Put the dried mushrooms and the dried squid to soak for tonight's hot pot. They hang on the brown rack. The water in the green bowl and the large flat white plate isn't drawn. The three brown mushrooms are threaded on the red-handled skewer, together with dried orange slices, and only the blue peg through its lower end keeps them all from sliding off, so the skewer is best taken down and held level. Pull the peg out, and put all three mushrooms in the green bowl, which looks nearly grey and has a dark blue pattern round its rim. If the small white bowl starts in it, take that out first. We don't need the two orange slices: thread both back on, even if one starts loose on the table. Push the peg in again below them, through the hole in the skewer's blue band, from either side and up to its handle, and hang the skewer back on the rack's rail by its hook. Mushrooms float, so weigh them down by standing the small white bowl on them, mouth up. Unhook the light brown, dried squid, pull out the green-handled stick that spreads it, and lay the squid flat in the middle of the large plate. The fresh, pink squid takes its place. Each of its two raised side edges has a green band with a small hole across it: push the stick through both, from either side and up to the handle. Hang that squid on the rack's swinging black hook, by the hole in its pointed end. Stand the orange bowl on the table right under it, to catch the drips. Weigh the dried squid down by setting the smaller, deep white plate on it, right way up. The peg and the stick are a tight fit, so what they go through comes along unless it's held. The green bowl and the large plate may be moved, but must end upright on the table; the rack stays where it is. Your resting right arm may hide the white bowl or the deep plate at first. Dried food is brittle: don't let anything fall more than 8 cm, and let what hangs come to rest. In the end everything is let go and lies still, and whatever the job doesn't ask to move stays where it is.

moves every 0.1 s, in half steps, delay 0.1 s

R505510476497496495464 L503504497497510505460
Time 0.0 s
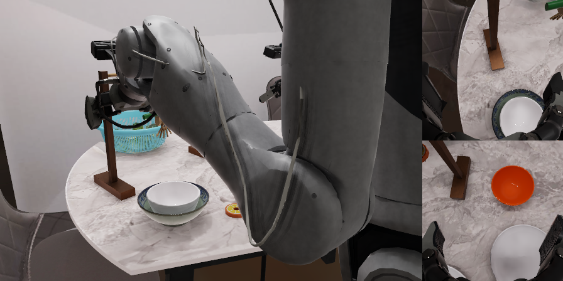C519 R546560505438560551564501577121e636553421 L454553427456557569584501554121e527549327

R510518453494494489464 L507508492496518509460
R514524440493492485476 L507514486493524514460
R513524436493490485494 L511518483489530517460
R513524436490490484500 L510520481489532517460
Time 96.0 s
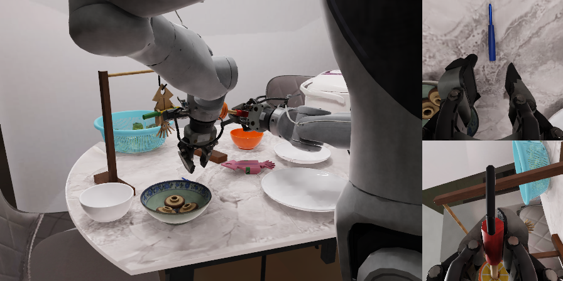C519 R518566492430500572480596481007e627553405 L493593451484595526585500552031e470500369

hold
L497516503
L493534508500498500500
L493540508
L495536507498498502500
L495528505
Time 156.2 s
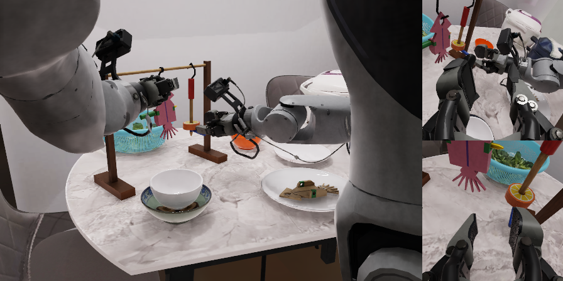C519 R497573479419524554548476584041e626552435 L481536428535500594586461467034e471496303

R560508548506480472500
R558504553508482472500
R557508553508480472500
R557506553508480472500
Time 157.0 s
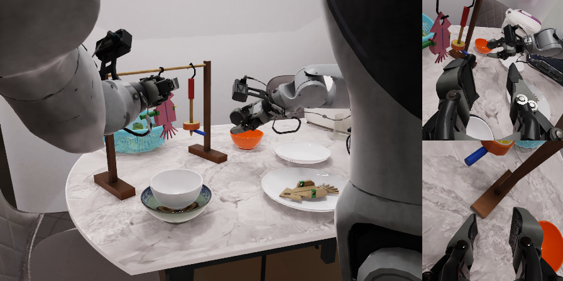C519 R519579495422555530506459591041e644538457 L481536428535500594586461467034e471496303

R557508557508482470500
R555508556508480472500
R555508558508480472500
R555510556506482470500
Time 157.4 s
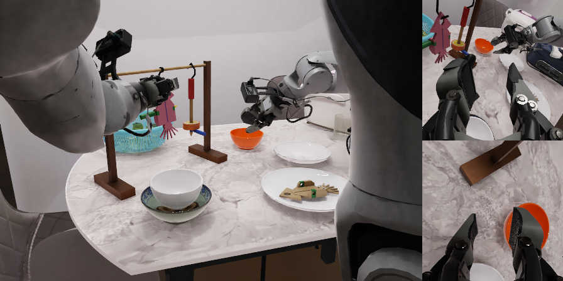C519 R530581504432570520482457589041e647530465 L481536428535500594586461467034e471496303

R533504538504492483500
R528500533503492487500
R533508528502486483500
R535504538504490483500
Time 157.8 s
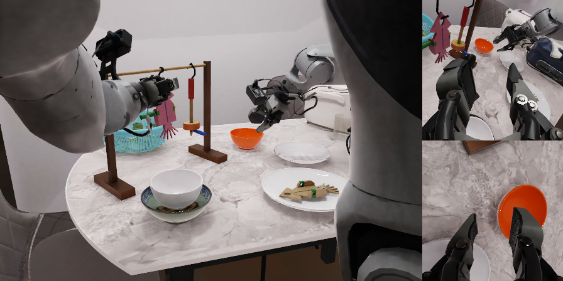C519 R538583510441579515467459585041e647526469 L481536428535500594586461467034e471496303

R520500524504496491500
R514500519502496491500
R518504517502492489500
R516502519502494491500
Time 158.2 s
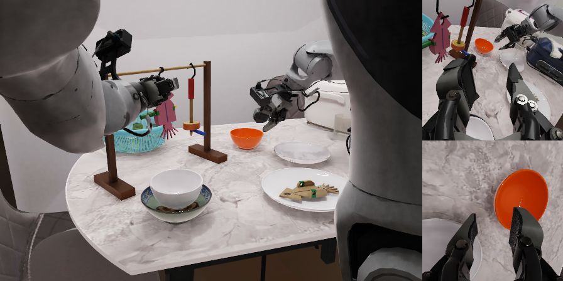C519 R542584515447584513459461582041e646523471 L481536428535500594586461467034e471496303

R514502515503496493500
R513502514503496493500e501478516
R513502514501496494500e502474518
R514500517503496493500
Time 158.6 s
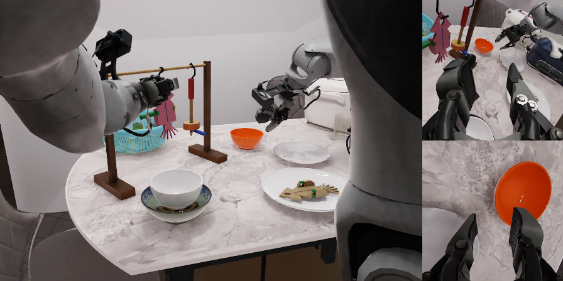C519 R544585516450586512455462581041e646521473 L481536428535500594586461467034e471496303

R514500515503498495500
R508500509
R504500507
R501500504
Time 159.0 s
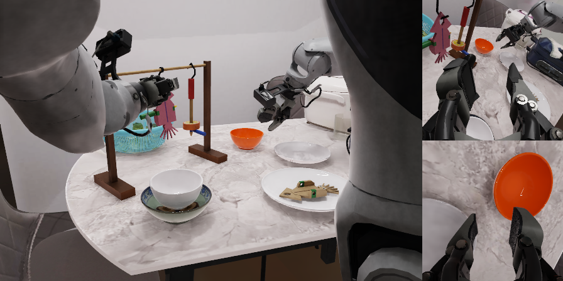C519 R547585518453587512452463579041e646519475 L481536428535500594586461467034e471496303

hold
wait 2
R489516504
R479534509
R475544506
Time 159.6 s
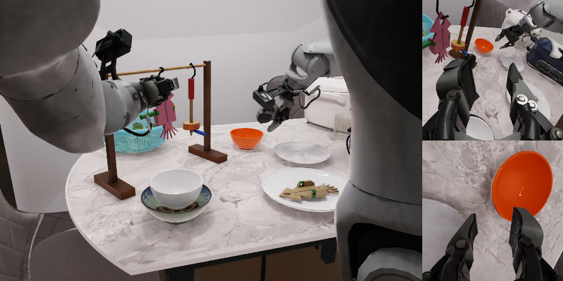C519 R546586519453587513452462579041e645520475 L481536428535500594586461467034e471496303

R477540505
R480532504e473496510
R488518503e485488514
R493512506
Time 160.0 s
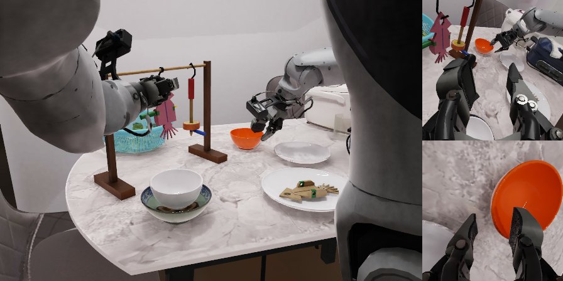C519 R541594520453587512452463579041e639522475 L481536428535500594586461467034e471496303

R494512510
R493516504
R492514502
R492512502
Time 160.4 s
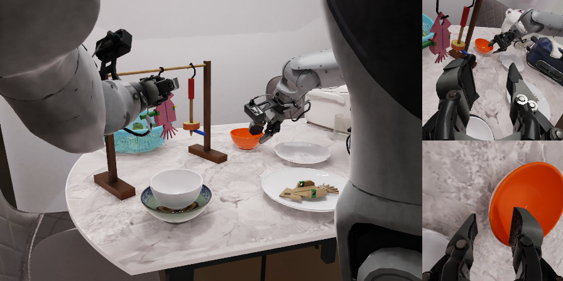C519 R540597521453587512452463579041e636522476 L481536428535500594586461467034e471496303

R493512504e486492509
R493512504e486490509
R497508505
R498502502500500498460
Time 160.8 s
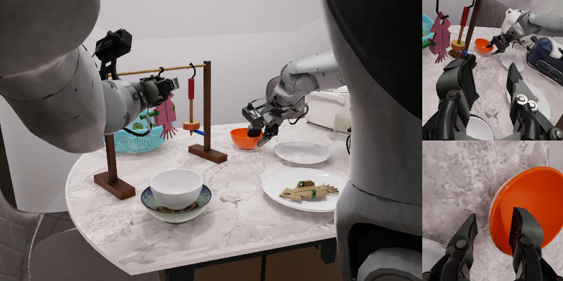C519 R539599522453587512452463579041e634521477 L481536428535500594586461467034e471496303

R498500500500500500460
R498500500500500500473
R500500500500500500489
R500500500500500500489
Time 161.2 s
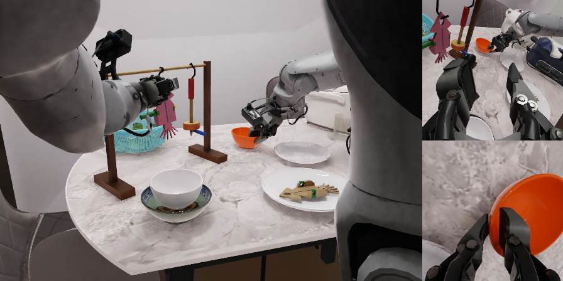C519 R539600522453588512452463579012e634521477 L481536428535500594586461467034e471496303

R500500500500500500489
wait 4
R500476492
R499452484
R493460460
R494482442
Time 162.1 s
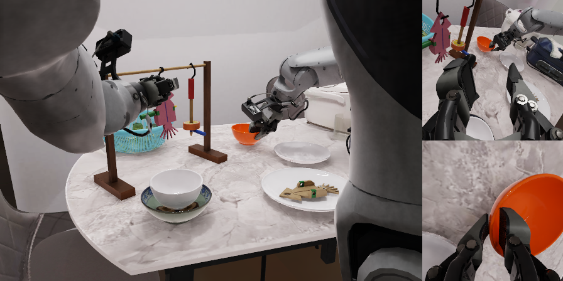C519 R538594519454588513452463579012e636520477 L481536428535500594586461467034e471496303

R494500426
R495500428
R495500428500500498490
R494500426
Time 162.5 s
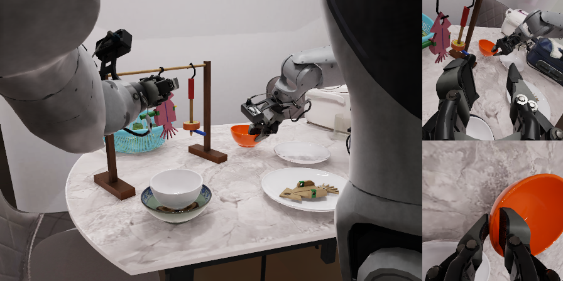C519 R537593506454588513452463579012e640521475 L481536428535500594586461467034e471496303

R490500424
R489500422
R485500423
R483500424500498500490
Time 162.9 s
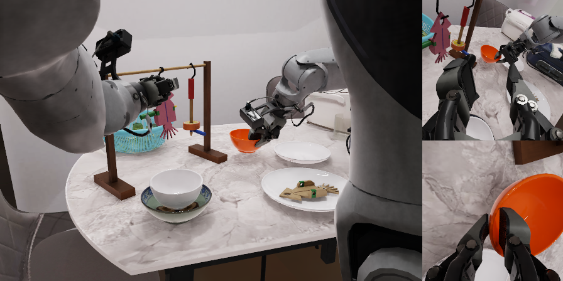C519 R535593492455588514452463580012e641524473 L481536428535500594586461467034e471496303

R478500425
R475498424
R470498427
R464498430500498498490
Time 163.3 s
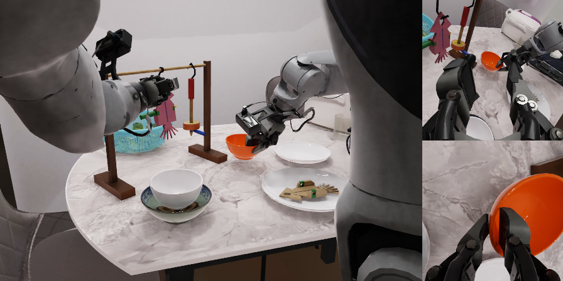C519 R531593479455588514452463579012e637528471 L481536428535500594586461467034e471496303

R457498434
R450496437
R443498447
R439500454
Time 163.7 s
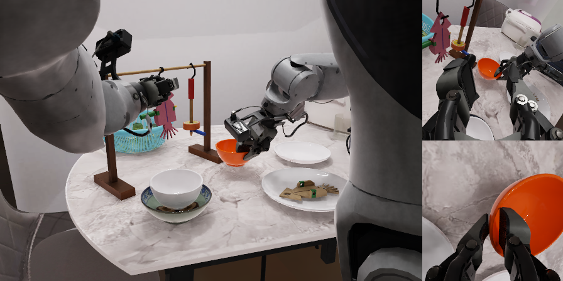C519 R523593467456589514451463579012e629533468 L481536428535500594586461467034e471496303

R433500465500500500490
R431502472
R426502481
R426504487
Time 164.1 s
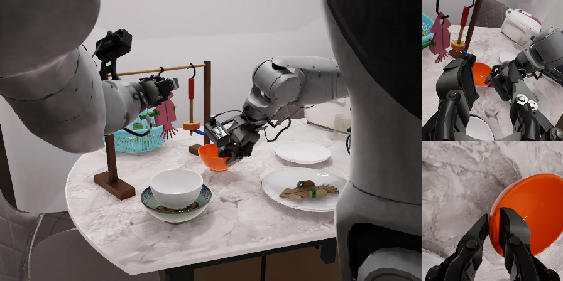C519 R511594460456589514451463579012e616536464 L481536428535500594586461467034e471496303

R426506498e429504474
R425506502e429500474
R426506508500502500490
R427506512
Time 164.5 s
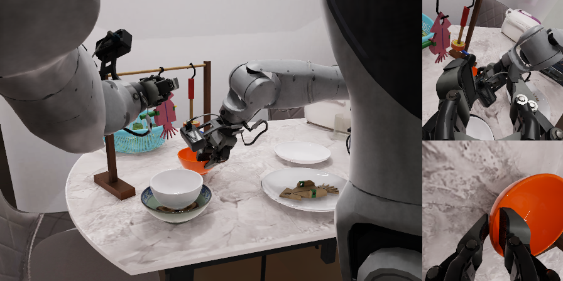C519 R497596460457589514451464579012e602537460 L481536428535500594586461467034e471496303

R432508517
R440508517
R460502513
R470502515
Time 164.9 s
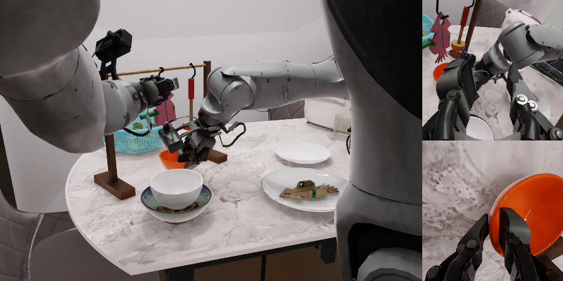C519 R485598464457589515452463579012e590533457 L481536428535500594586461467034e471496303

R475506518
R478506519
R486502509
R488500509
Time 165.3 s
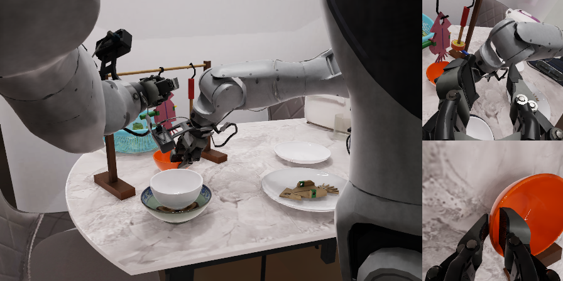C519 R480599467457589515452463580012e585531456 L481536428535500594586461467034e471496303

R488502511
R488502513
R488502511
R488502509
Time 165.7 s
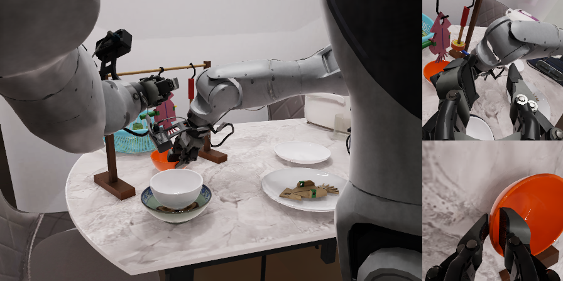C519 R478600469456589515452463579012e583529456 L481536428535500594586461467034e471496303

R490504510
R493504508
R499504504
R502504502
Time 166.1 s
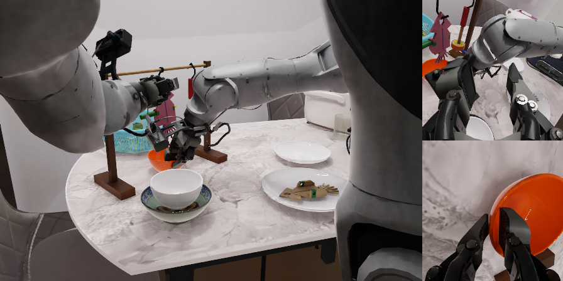C519 R476600470456589515452463579012e581528455 L481536428535500594586461467034e471496303

R502504500
R502504500
R502504500
R504504501
R504504501
R504504499
R502504500
R502502500
R502502500500500498519
R502502500500500498519
R500500502500500500515
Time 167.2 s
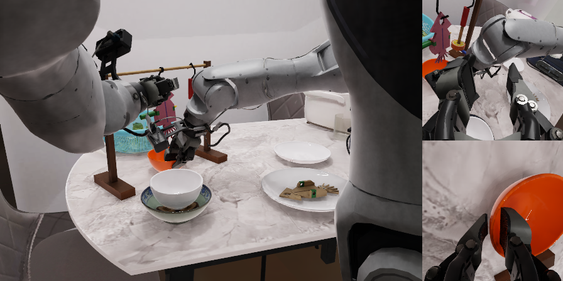C519 R476600470457589515451463579020e580528455 L481536428535500594586461467034e471496303

R498496498
R498496498
hold
hold
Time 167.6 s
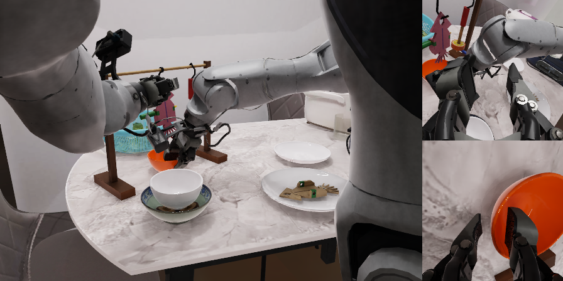C519 R476600470457589515451463579029e581528455 L481536428535500594586461467034e471496303

R512474497
R523450493
R530430489
R538422488
R536452494497508507489
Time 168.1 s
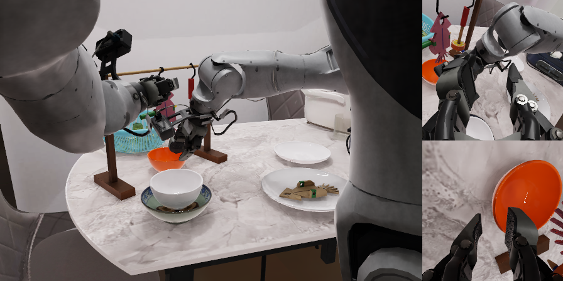C519 R482590468458589515451464579029e587530459 L481536428535500594586461467034e471496303

R531486503492516510489
R546508504488524511492
R551506507485528516500
R554510505483528518500
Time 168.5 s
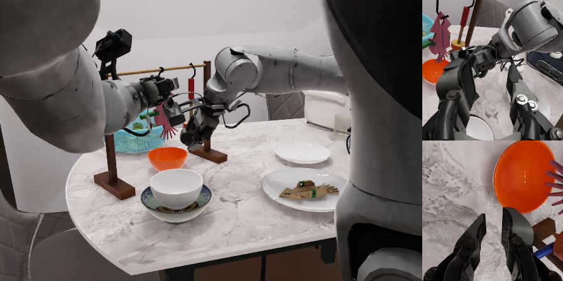C519 R489585468452586516465465587019e597534461 L481536428535500594586461467034e471496303

R557510506485528517500
R556508504485530516500
R557508506485530516500
R555506507483528516500
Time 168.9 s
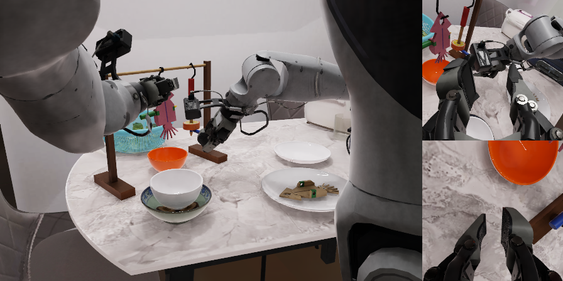C519 R499586470445582518490472596018e612540459 L481536428535500594586461467034e471496303

R557508506483528516500
R555506507485530517500e570522464
R556508504485530516500e569520460
R556508502483530516500
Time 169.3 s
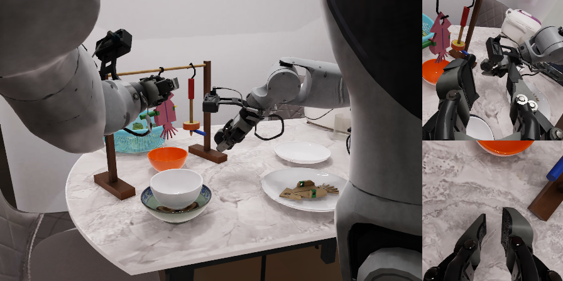C519 R509587471439576521513483598018e626544454 L481536428535500594586461467034e471496303

R556506504483528516500
R556506504485528516500
R557506506485530516500
R556506502483530516500
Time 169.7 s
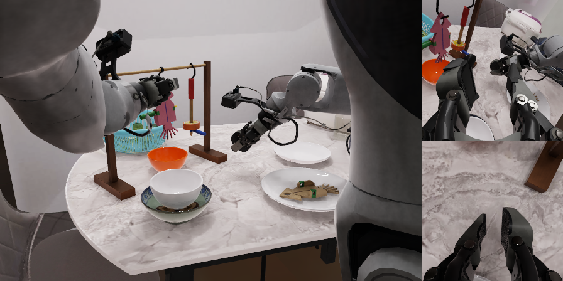C519 R519587473435571527535498594018e638546446 L481536428535500594586461467034e471496303

R556506504483530516500
R554506505485528516500
R554506505485528516500
R556506502485530516500
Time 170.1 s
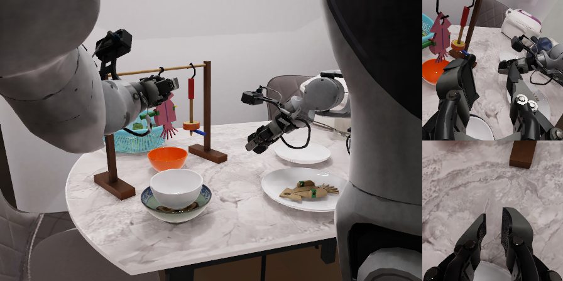C519 R530588474432566533554513583018e649545437 L481536428535500594586461467034e471496303

R556506502483530516500
R553506501483530518500
R554504503483530516500
R553506501483530516500
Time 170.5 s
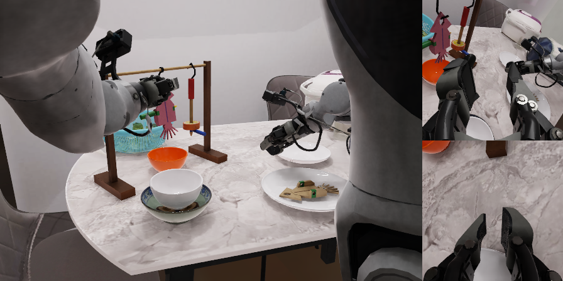C519 R540588475432561541567529568018e657544426 L481536428535500594586461467034e471496303

R552502503485530517500e521490420
R553506501483530516500e515488419
R554506503481532516500
R554504503483532518500
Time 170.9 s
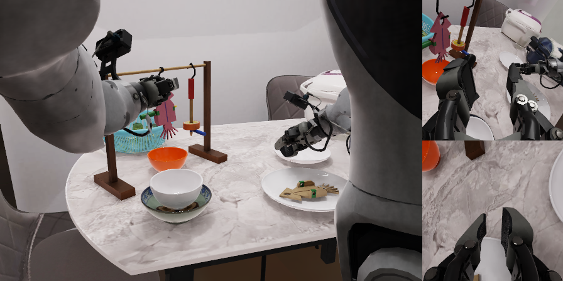C519 R550589476434558548575545548018e662542412 L481536428535500594586461467034e471496303

R552502503483532518500
R553504501483530516500
R552502503485530516500
R554504503485532516500
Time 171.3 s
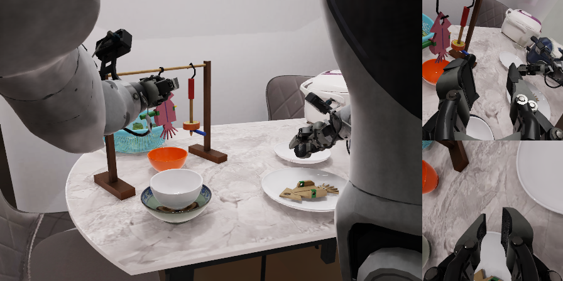C519 R560589477438556555577559526018e663538398 L481536428535500594586461467034e471496303

R552504503483532518500
R554504503483532518500
R554504503485530516500
R554504503485530516500
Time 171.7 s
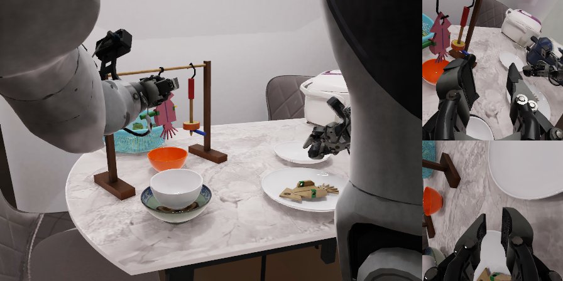C519 R570589477444555562572570502018e661534387 L481536428535500594586461467034e471496303

R552504503485532517500
R552504503483532518500
R554506503483532516500
R533502503492518510500
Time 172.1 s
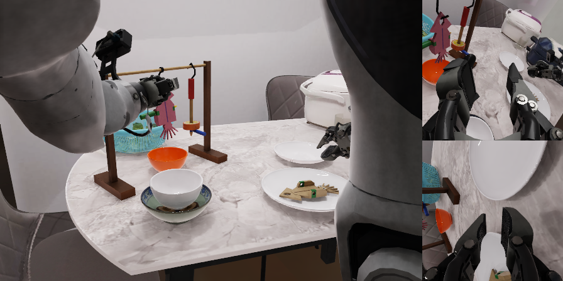C519 R580590478451556567560577479018e657530377 L481536428535500594586461467034e471496303

R529502502493516508500
R531504501490520510500e475490471
R533504501490520510500e476490473
R518502500495512505500
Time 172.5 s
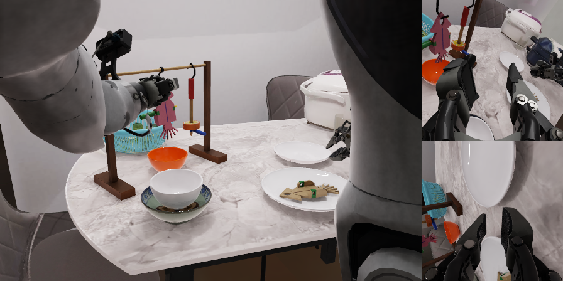C519 R586591478456558569551579466018e653528372 L481536428535500594586461467034e471496303

R516500501497508505500
R517500502495510505500
R519502502495510505500
R515500501497510505500
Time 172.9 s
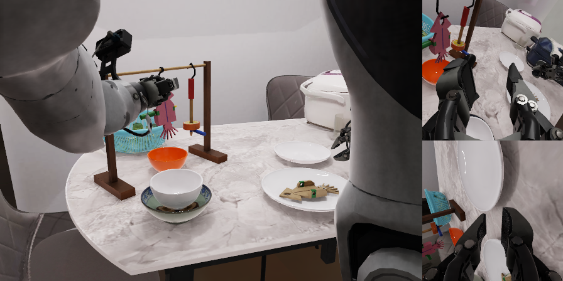C519 R590592478459559570545580460018e651527370 L481536428535500594586461467034e471496303

R516500501497510505500e508494498
R516500501495510505500e513494501
R510500500497506503500
R506500501
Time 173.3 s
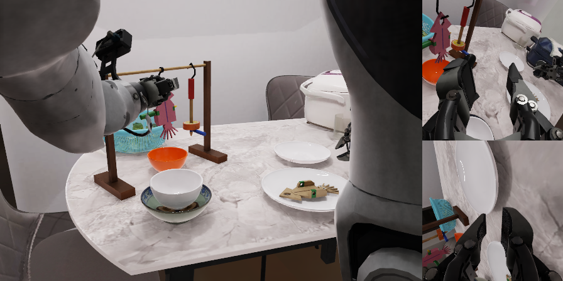C519 R593592478461559571539580455018e652526369 L481536428535500594586461467034e471496303

hold
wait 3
R493512516
R484526532
R478528540
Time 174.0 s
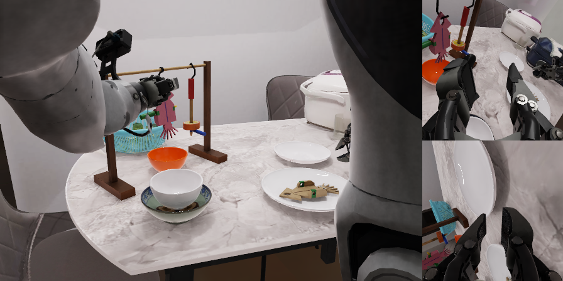C519 R592594480462560571539580454018e651527370 L481536428535500594586461467034e471496303

R481524537
R484520530
R490510519
R493508514
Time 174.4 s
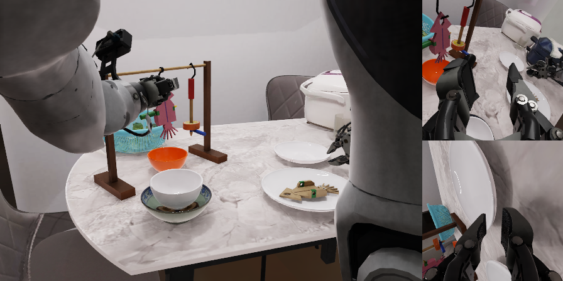C519 R589599486462559571539580454018e648534376 L481536428535500594586461467034e471496303

R493510516
R493510516
R493508514
R495508513
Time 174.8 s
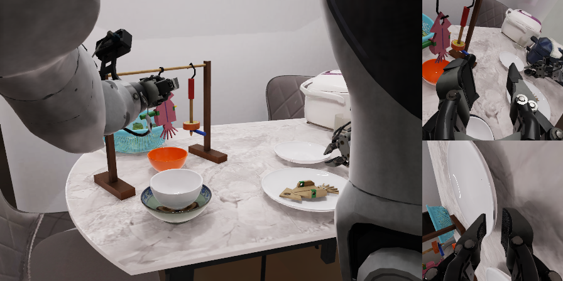C519 R588600488462559571539580454018e647536378 L481536428535500594586461467034e471496303

R493508514
R493508514
R496506509
R499502504500498500482
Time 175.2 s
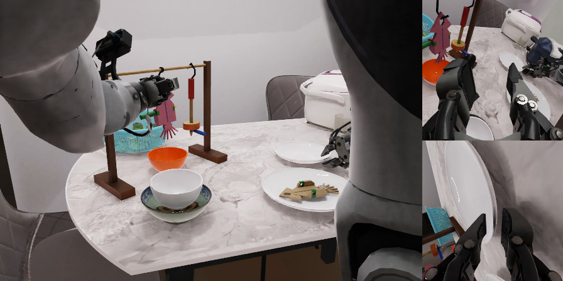C519 R587602490462559571539580454018e646538380 L481536428535500594586461467034e471496303

R498500502502498500482
R498498502502500500492
hold
hold
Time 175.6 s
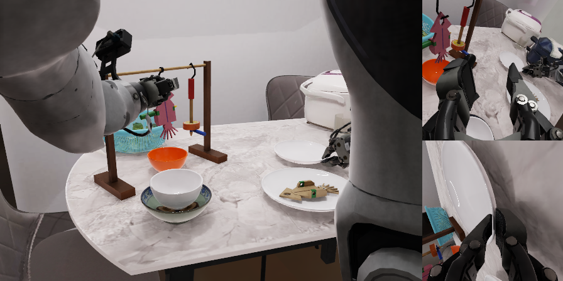C519 R587603490462559571539580454004e646538380 L481536428535500594586461467034e471496303

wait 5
R500468498500498500497
R499438496
R493436475502482502497
R489456451500466502497
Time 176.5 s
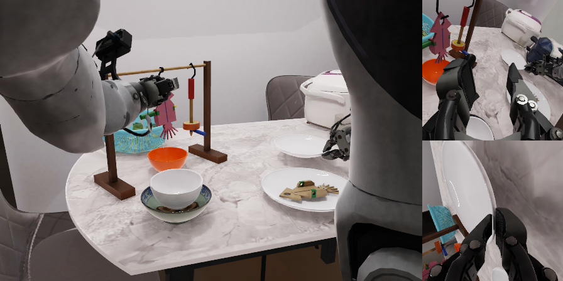C519 R586595489460559570540580455004e649536379 L481536428535500594586461467034e471496303

R497478437498460498497
R499482441500462498497
R499486441500462500497
R499488439500460500497
